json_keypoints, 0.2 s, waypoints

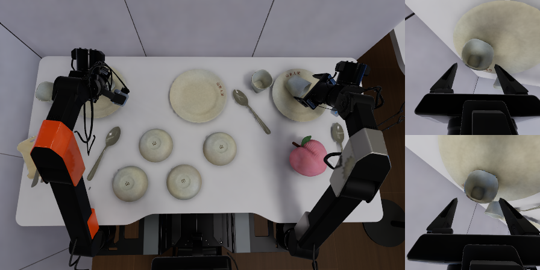R 503 -365 78, 55 19 -81, -71 62 -33, 86. L 507 329 71, 47 22 -86, -81 49 -32, 87. Camera 152 -2 850, 23 -2 -97, 1 -100 2
{"right": {"points": [437.0, -387.8, 175.5, 540.5, -398.3, 95.5, 465.2, -332.2, 60.0]}, "left": {"points": [451.2, 302.7, 174.0, 464.2, 354.6, 54.2, 550.6, 302.5, 88.3]}}

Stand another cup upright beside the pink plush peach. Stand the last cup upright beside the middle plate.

{"right": {"points": [443.7, -383.7, 161.6, 546.3, -393.7, 80.5, 470.9, -327.5, 46.3]}, "left": {"points": [457.5, 304.8, 162.0, 468.5, 358.1, 42.7, 556.4, 309.1, 76.0]}}
